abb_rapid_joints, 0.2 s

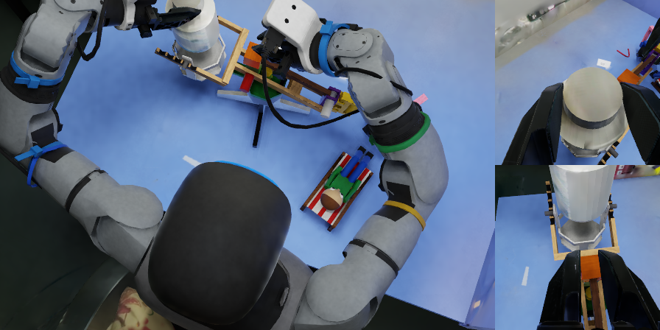R joints -88 -30 31 7 43 66 51, 308 72 278, 8 80 -59, 100 -10 0, 14. L joints -60 87 -5 -4 -63 71 -47, 314 183 321, 63 -61 -49, -69 -72 0, 42. Camera -14 -32 1008, 20 8 -98, 36 -93 0
T_ROB_R: MoveAbsJ [-88.2,-30.2,30.8,7.3,43.1,66.2,51.4], vmax, fine, tool0;
T_ROB_R: g_MoveTo 13.8;
T_ROB_L: MoveAbsJ [-59.8,87.4,-4.6,-4.1,-63.2,70.8,-47.0], vmax, fine, tool0;
T_ROB_L: g_MoveTo 42.4;

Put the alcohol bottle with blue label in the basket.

T_ROB_R: g_MoveTo 13.6;
T_ROB_L: MoveAbsJ [-57.8,87.2,-4.0,-6.5,-63.7,71.2,-44.9], vmax, fine, tool0;
T_ROB_L: g_MoveTo 0.6;
